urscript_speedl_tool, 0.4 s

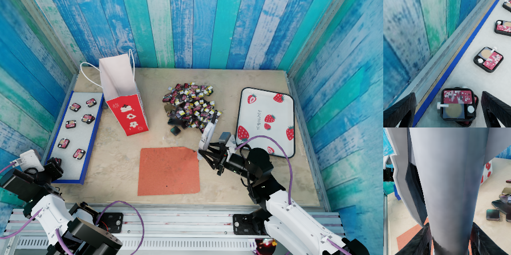R 53 644 265, -87 11 48, 49 23 84, 32. L -534 743 241, -45 53 72, 85 1 53, 61. Camera 839, 1 88 47, 100 -2 0

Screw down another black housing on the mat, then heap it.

speedl(in_tool([0.000, 0.000, 0.000, 0.00, 0.00, 0.00]), a=5) # right
rq_move(255) # right
speedl(in_tool([-0.021, 0.012, 0.029, 0.01, 0.08, 0.00]), a=5) # left
rq_move(82) # left
